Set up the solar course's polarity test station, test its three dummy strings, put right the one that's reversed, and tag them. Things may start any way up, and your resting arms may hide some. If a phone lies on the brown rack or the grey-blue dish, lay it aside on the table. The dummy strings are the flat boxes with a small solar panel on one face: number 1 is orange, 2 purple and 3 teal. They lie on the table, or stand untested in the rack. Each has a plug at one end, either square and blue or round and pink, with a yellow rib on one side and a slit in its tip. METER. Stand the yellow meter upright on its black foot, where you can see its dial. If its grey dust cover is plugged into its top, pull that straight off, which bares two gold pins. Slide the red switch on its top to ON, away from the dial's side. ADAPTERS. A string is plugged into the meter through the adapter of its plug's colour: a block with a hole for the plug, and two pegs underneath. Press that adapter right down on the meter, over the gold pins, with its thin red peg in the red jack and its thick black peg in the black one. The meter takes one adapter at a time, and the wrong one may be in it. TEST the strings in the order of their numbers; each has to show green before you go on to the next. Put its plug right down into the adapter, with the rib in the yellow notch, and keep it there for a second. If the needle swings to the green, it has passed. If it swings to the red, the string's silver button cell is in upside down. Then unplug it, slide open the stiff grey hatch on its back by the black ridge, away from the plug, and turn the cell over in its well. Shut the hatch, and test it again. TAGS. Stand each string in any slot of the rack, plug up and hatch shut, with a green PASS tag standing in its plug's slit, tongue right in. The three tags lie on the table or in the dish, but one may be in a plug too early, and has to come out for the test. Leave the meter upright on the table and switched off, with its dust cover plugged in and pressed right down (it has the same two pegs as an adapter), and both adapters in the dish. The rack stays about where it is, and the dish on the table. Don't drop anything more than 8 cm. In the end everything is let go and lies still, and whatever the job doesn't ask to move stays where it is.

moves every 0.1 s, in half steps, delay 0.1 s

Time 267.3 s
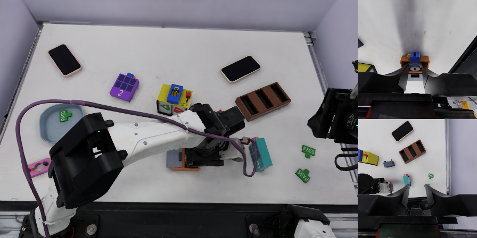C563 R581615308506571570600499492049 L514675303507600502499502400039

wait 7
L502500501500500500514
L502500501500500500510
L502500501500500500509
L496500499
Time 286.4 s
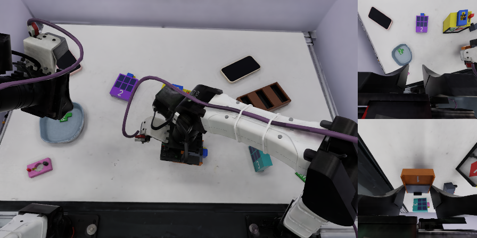C563 R511657304480598499512503599072 L435621322513580558595507469042

R431334609520538623490
R438344603523528622490
R445346601529520622490
R450348599536510616490
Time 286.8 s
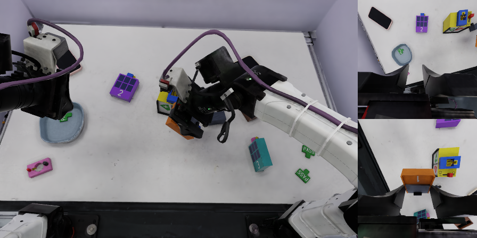C563 R507640319437576516532507594072 L435621322513580558595507469042

R457346597543502612490
R463352588550494600490
R468356580554488591490
R473372571557484577490
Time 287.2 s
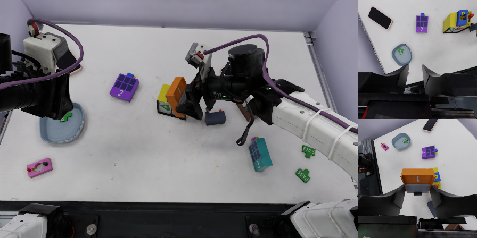C563 R503632332413540528536512593072 L435621322513580558595507469042

R477396566556482568490
R485440558549484552490
R492466550542488541490
R497486537534492530490
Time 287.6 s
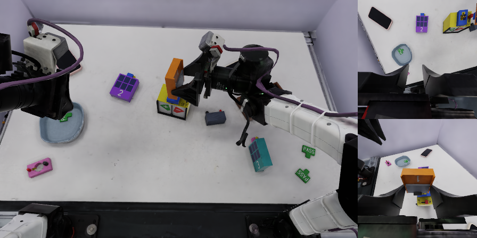C563 R500628342405511528529506596072 L435621322513580558595507469042

R500500528526496521490
R504504517518498513490
R507506511512500509490
R509488510512500509490
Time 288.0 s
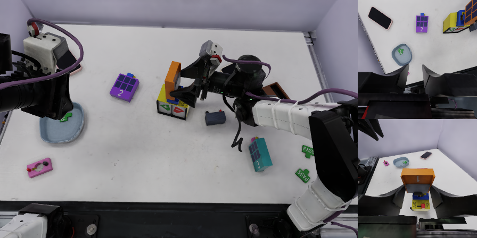C563 R499635345404504526526504596072 L435621322513580558595507469042

R509474510512502509490
R508470512512502507490
R508470512511502506490
R508472512511502506490
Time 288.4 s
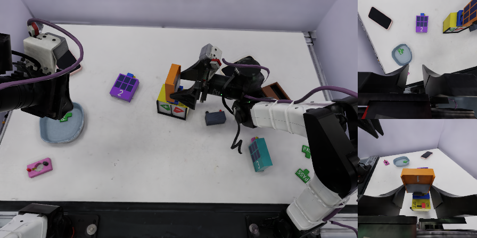C563 R499637345403504525525503597072 L435621322513580558595507469042

R508472512511502506490
R508472512511502506490
R507476511507504505490
R502482505
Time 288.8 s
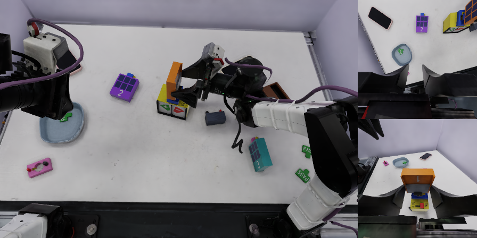C563 R500635346403501526526501597072 L435621322513580558595507469042

R497488501
R497490501
R497492501
R497492501
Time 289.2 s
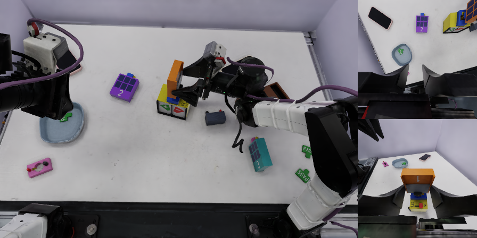C563 R500634346404500526526501596072 L435621322513580558595507469042

R497492501
R498492499
R498492499
R498492499
R498492499
R498494499
R500494500
R499494502
R499494502
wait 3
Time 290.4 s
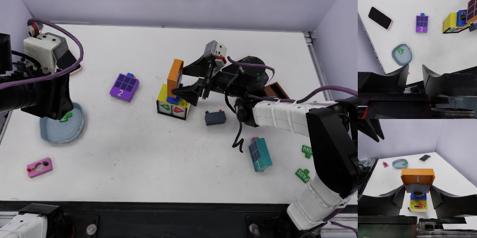C563 R500633346404500526526500596072 L435621322513580558595507469042

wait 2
R501510503
R501518503501502498490
R501518503
R501518503
R501518503
R501518503
R500518500
R499518502
R500516500
R502516501
R502516501
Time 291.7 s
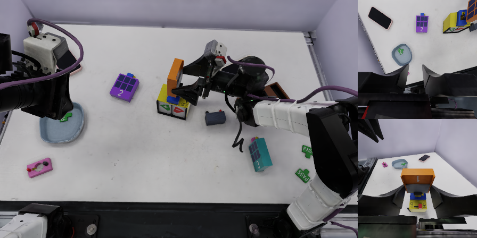C563 R500633347404500527527500596072 L435621322513580558595507469042

R500516500
R501514498
R501510498
R501506496
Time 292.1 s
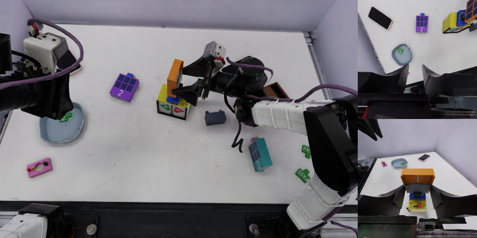C563 R500635347404500527527499596072 L435621322513580558595507469042

R501504496
R501504496
hold
hold
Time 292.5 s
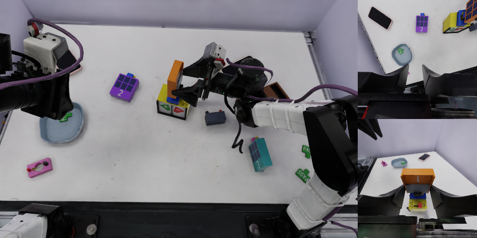C563 R500635347404500527527499596072 L435621322513580558595507469042

hold
R500502500
R499506502502500501490
R499510502
R499516502500500500490
R502514501
R500506500
hold
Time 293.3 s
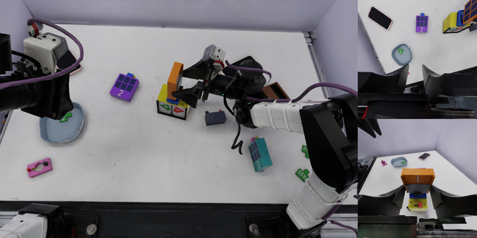C563 R500637347404500527527500596072 L435621322513580558595507469042

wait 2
R501506503
R499510502504500500490
R500518500
R500524500
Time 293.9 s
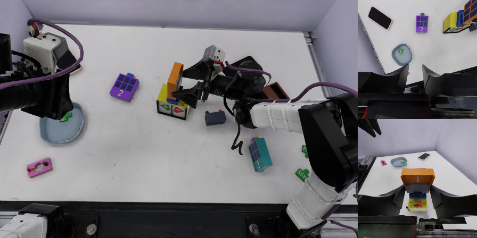C563 R500638347404500527527499596072 L435621322513580558595507469042

R500528500500500500490
R500528500
R500520500
R500508500
